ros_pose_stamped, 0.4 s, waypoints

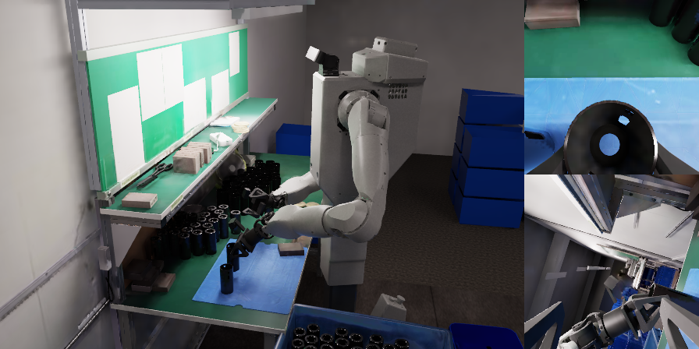R 401 -70 211, 68 69 24, 33 0 -94, 75. L 478 160 113, 67 -26 -69, -34 -94 2, 47. Camera 557 1793 1029, -11 -93 -34, -99 11 0
right_pose: {position: {x: 0.4014, y: -0.0700, z: 0.2110}, orientation: {x: -0.595, y: 0.164, z: -0.383, w: 0.687}}
right_gripper: {position: 0.0755}
left_pose: {position: {x: 0.4784, y: 0.1602, z: 0.1135}, orientation: {x: 0.907, y: -0.156, z: 0.384, w: 0.075}}
left_gripper: {position: 0.0468}

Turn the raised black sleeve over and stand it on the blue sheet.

right_pose: {position: {x: 0.4014, y: -0.0700, z: 0.2109}, orientation: {x: -0.594, y: 0.163, z: -0.385, w: 0.688}}
right_gripper: {position: 0.0762}
left_pose: {position: {x: 0.4802, y: 0.1608, z: 0.0795}, orientation: {x: 0.907, y: -0.157, z: 0.384, w: 0.068}}
left_gripper: {position: 0.0427}
